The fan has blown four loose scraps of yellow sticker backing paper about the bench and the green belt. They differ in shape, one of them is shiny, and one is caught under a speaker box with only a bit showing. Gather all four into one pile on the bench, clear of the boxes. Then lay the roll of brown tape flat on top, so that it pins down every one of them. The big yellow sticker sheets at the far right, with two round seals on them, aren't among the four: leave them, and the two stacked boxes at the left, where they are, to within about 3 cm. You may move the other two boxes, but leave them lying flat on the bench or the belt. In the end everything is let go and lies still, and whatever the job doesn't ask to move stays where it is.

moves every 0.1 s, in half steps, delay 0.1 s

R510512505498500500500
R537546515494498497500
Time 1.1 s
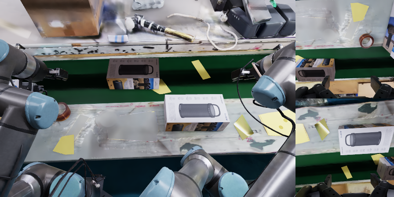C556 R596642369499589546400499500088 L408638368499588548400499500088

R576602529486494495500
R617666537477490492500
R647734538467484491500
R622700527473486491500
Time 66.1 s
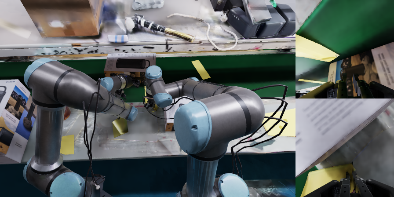C556 R507736393500600500441500419008 L483725438547561563420500560032

L495486487500500500512
L495486489
L495488489
L497488490
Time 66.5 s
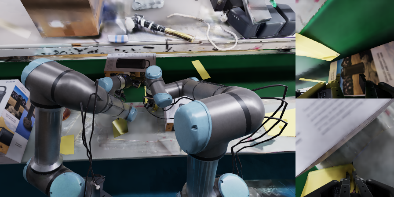C556 R507736393500600500441500419008 L483723437547561563420500560044

L497490492
L497490492
L497492492
L499492492
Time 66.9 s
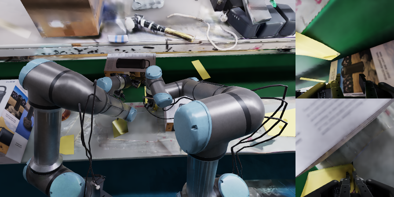C556 R507736393500600500441500419008 L482722436547561563420500560044

L499492492
L499492492
L499492494
L497492494
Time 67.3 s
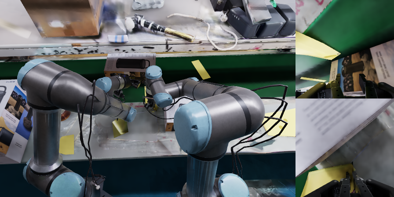C556 R507736393500600500441500419008 L482721436547561563420500560044

L497494494
L497494494
L497494494
L499494494
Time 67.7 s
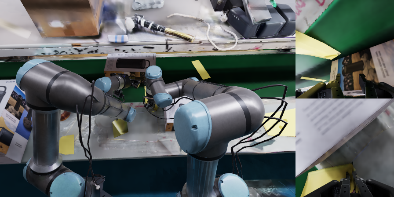C556 R507737393500600500441500419008 L482721435547561563420500560044

L498494496
L498496496
L500498498
L500498498
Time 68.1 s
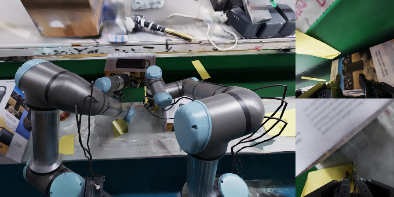C556 R507737393500600500441500419008 L482720435547561563420500560044

L492500495498498502500
L471502489492494503500
L436504480484486504500
L393508464473478508500
L351514442463468509500
L313520414453460512500
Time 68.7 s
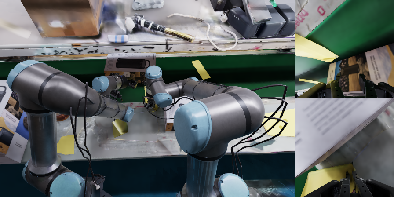C556 R507737393500600500441500419008 L473721432542567561417502555044

L282528383445452513500
L324524401457462510500
L311528372453456512500
L300534343449452511500
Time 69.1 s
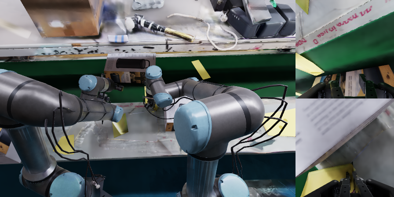C556 R507737393500600500441500419008 L450724420528581552408507539044

L340528367459462510500
L325532333453456510500
L320538302449452511500
L357530336457460508500
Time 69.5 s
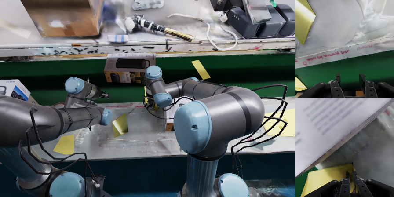C556 R507737393500600500441500419008 L429727402516591539402509520044

L351534307453456510500
L357538288451454509500
L390530327461464508500
L391532311459462508500
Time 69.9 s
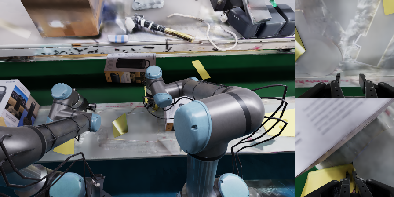C556 R507737393500600500441500419008 L411731378507597523400507500044

L401532308461464508500
L409532307461464506500
L422528324465468507500
L443522362473474506500
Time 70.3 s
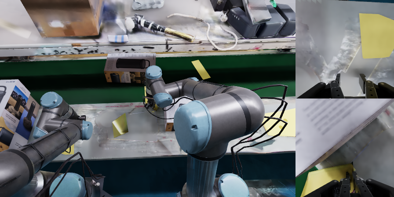C556 R507737393500600500441500419008 L399735356501600507401503485044

L464514408482484502500
L479508446490490501500
L489504471494494501500
L495502486
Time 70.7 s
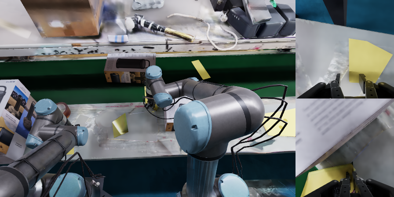C556 R507737393500600500441500419008 L395737345500600500402500478044

L497502494
L498502496
hold
hold
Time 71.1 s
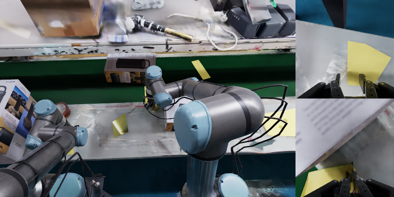C556 R507737393500600500441500419008 L395737345500600499403499477044

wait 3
R494500497
R477500490500504500492
R452500475500510500492
R420500458500516500492
R391500440498522500492
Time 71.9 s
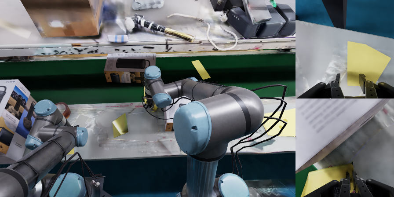C556 R504736391500600500439500421008 L395737344499600499403499477044

R365500421498528500492
R344500401498534500492
R332498384500538500492
R326498367500540500492
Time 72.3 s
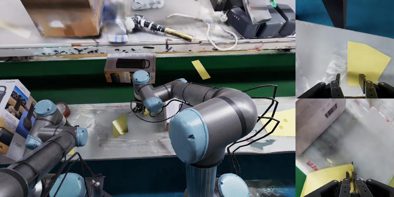C556 R488736382500600500430500429008 L395737345499600499403499477044

R327498355500542500492
R333500348500542500492
R345500347500540500492
R363500351500536500492
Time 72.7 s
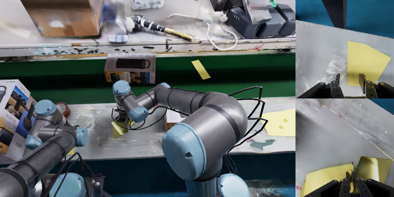C556 R469736367500600500420500440008 L395737344499600499403499477044

R382500363500532500492
R406500383500526500492
R432500411500520500492
R457500442500512500492
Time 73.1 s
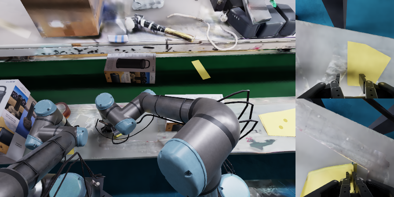C556 R453736349500600500412500453008 L395737344499600499403499477044

R475502466500506500492
R488502481
R493502489
R497502494
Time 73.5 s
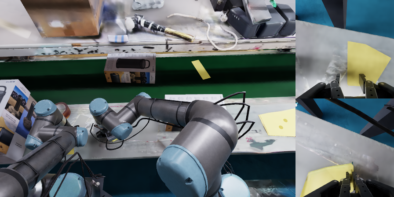C556 R451736345500600500410500456008 L395737344499600499403499477044

R498502496
hold
hold
hold
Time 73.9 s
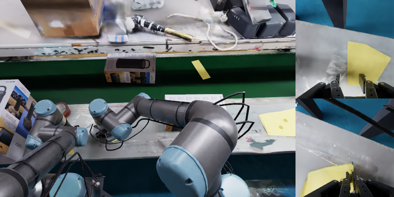C556 R450736345500600500410500456008 L395737344499600499403499477044

hold
R500498502500500500536
R500496502500500500536
R500492502500500500536
R500490500500500500536
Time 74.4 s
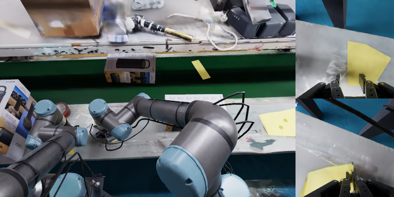C556 R450736345500600500410500456015 L395737344500600499403499477044

R515466513500500500530
R528442527500500500514
R526444526
R522454522
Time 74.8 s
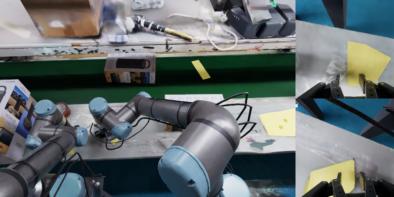C556 R452732346500600500410500455044 L395737344500600499403499477044

R513470515
R507482509
R503490506
R502492504
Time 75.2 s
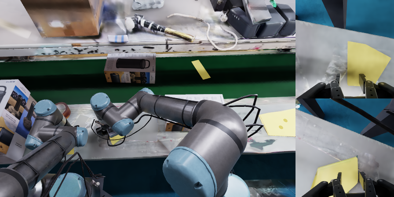C556 R454729348500600500410500455044 L395737344500600499403499477044

R502494502
hold
hold
hold
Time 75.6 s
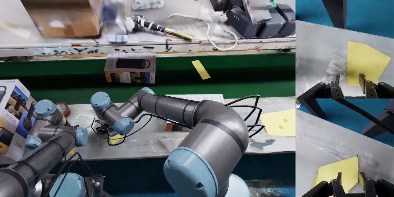C556 R454728348500600500410500456044 L395737344500600499403499477044

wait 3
R504506516500500502500
R519514558505498509500
R543524619513492515500
R578534680522488522500
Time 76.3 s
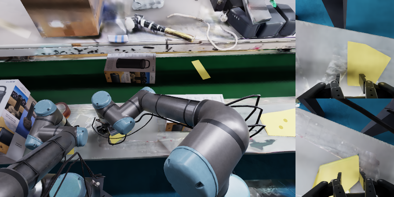C556 R455728352498600501411499455044 L395737344500600499403499477044

R615538728530484525500
R601530688526486521500
R624528696530486519500
R639522690535486515500
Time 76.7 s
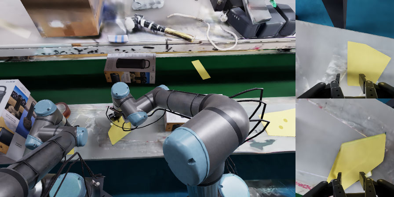C556 R465732374489599511413496450044 L395737344499600499403499477044

R646518678535486511500
R627514644531488507500
R593508599522492504500
R557506558514496501500
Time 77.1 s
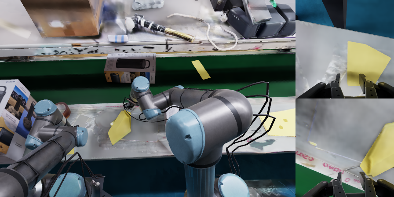C556 R482734396482595525417499445044 L395737344499600499403499477044

R531504529508498501500
R515504513
R507504507
R504504502
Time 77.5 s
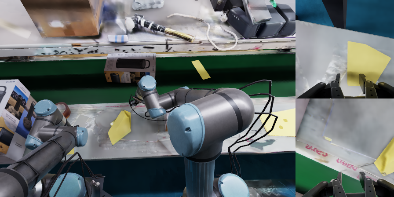C556 R486734400482594528417500444044 L395737344500600499403499477044

R502504500
hold
hold
hold
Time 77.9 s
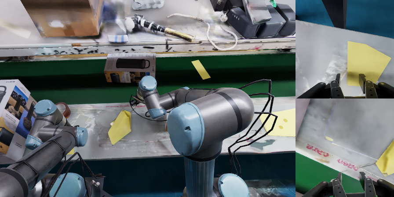C556 R486735400482594528417501444044 L395737344500600499403499477044

R500500502
R507500511500496498500
R516500522500492496500
R531500539501488492500
R545502554501482488500
R560502570503476484500
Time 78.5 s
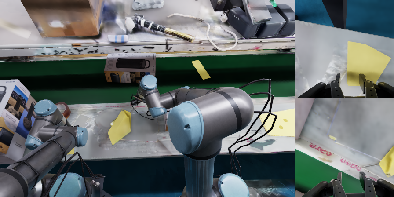C556 R489735403483595527419502441044 L395737344500600499403499477044

R577504583504472480500
R592504595504466476500
R607506604502462474500
R620506610501458472500
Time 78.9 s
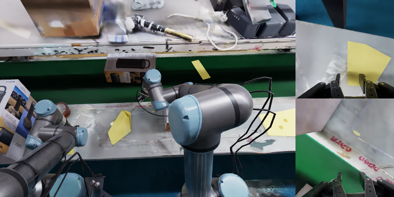C556 R498736413487595527428510431044 L395737344500600499403499477044

R636506615499454470500
R648506616497452468500
R662508617497448468500
R672508616495446467500
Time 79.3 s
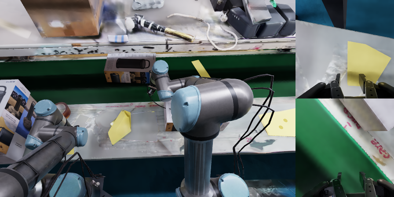C556 R514737427495597525444518419044 L395737344500600499403499477044

R682508611493444469500
R691508606491444469500
R698506599487442471500
R702506591485442470500
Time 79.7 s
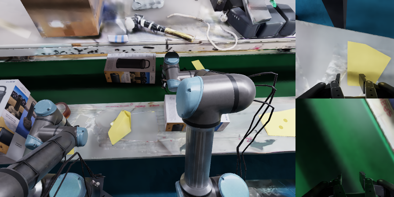C556 R536738441502598521467521408044 L395737345500600499403499477044

R703506583484442472500
R702506573482444474500
R701506563482446476500
R696504554482448480500
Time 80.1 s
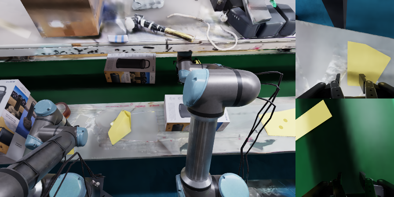C556 R561739451509598516492517402044 L395737345500600499403499477044

R687504543482450482500
R678504535481452484500
R664502527481456486500
R649502520483460488500
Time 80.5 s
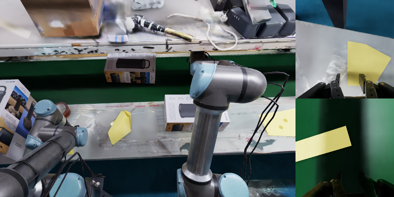C556 R583739456513599511514509401044 L395737345500600499403499477044

R631502516485466491500
R612502510487470493500
R588500508490476495500
R564500504492484495500
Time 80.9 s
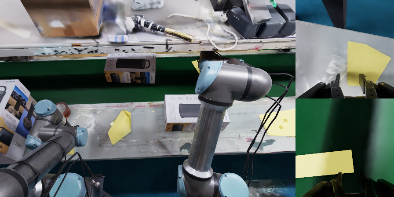C556 R598740458515599507528502404044 L395737345500600499403499477044

R540498502494490497500
R524498502496494498500
R512498501
R506498501
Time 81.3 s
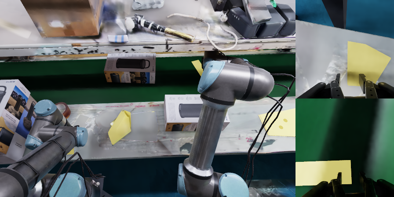C556 R602740458516599505532500405044 L395737345500600499403499477044

hold
hold
hold
R504502502500500500488
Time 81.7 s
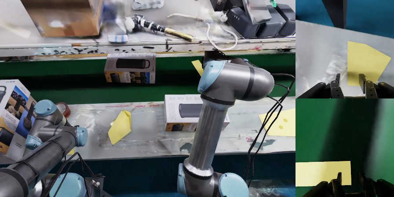C556 R603740458516599505533499405044 L395737345500600499403499477044

R506508503502500500488
R506512505502500500488
R506514505
R506516503500502500495
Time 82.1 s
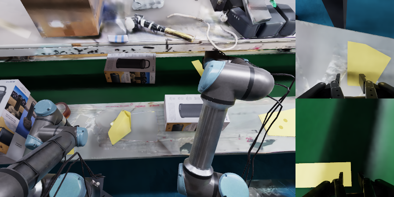C556 R604740458517598505533500405032 L395737345500600499403499477044

R504516502
R504514502
R506512505
R506512505
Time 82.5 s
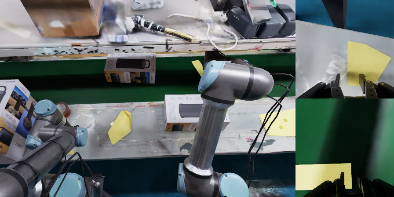C556 R604742459517598505532499405032 L395737345500600499403499477044

R506512505
R504510502
R502508502
R502508502
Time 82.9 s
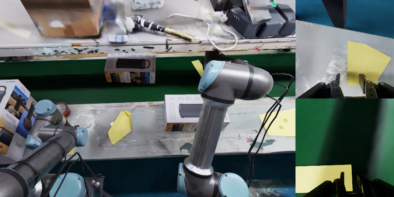C556 R605744459517598505532499405032 L395737345500600499403499477044

R502506502
R500506502
R500506500
R500504500
R500504500
R500504500
R500504498
R500504498
R498498498
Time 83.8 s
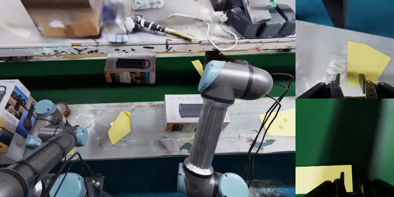C556 R605744459517598505532500405032 L395737345500600499403499477044

R496490498
R496490498500500500468
R496492498500500500468
R496492500502500500468
R498492500
